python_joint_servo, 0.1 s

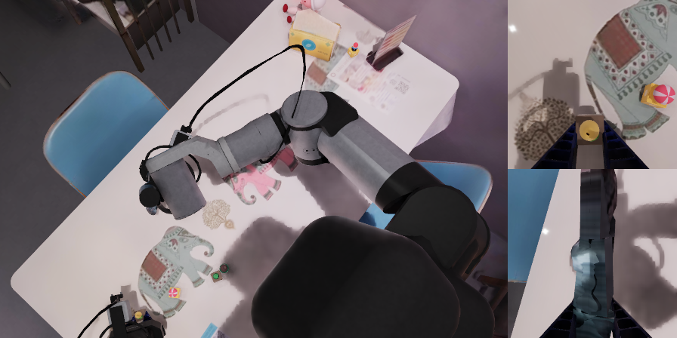R joints -73 -29 67 -80 -44 78 49, 497 -63 111, 43 -13 -89, -86 -37 -36, 29. L joints 6 28 -1 -122 39 73 112, 328 222 59, 45 -32 -84, -58 -81 0, 23. Camera 148 23 1115, 18 -22 -96, -78 -63 0
right.servo_j([-1.278, -0.505, 1.168, -1.396, -0.762, 1.367, 0.851])
right.gripper.move(0.029)
left.servo_j([0.113, 0.494, -0.009, -2.130, 0.681, 1.276, 1.955])
left.gripper.move(0.023)

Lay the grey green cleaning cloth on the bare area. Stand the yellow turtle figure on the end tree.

right.servo_j([-1.256, -0.442, 1.149, -1.248, -0.686, 1.285, 0.861])
right.gripper.move(0.000)
left.servo_j([0.078, 0.483, 0.026, -2.052, 0.667, 1.250, 1.930])
left.gripper.move(0.000)
